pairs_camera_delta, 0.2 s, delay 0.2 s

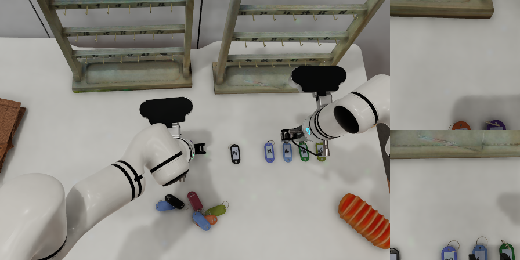R 227 20 855, -5 16 99, 100 -3 6, 31. L -17 45 890, 8 2 100, 99 -7 -8, 24. Camera 866, 4 -36 -93

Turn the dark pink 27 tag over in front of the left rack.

R: position x=+0 y=+0 z=+0 grip=-1 | L: position x=+3 y=-2 z=-3 rotation rx=+0.0 ry=+0.5 rz=-0.2 grip=+12
